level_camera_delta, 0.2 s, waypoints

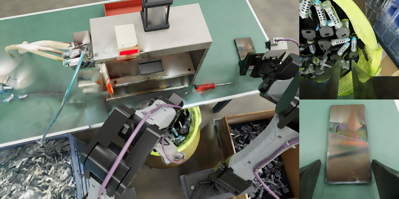R 415 709 443, -7 39 92, 100 2 7, 86. L -13 773 157, -15 97 -19, -80 -23 -56, 18. Camera 729, 0 93 36, 100 0 0

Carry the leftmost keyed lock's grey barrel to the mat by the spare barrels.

R503457498508497496501 L480520495496504504499
